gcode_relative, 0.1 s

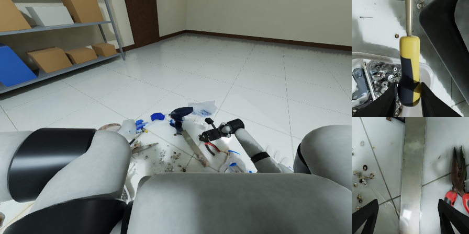R 487 -127 126, 23 53 -82, 49 -79 -37, 70. L 189 344 151, 1 -49 -87, -57 -72 40, 27. Base. Camera 64 60 759, 70 0 -71, 1 -100 0

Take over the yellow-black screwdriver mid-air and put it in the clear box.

T1 G91 G1 X1.6 Y-5.7 Z-4.7 A-2.8 B0.0 C0.2 S71.2
T2 G91 G1 X-7.3 Y12.5 Z-1.4 A2.9 B-0.1 C-1.2 S0.0
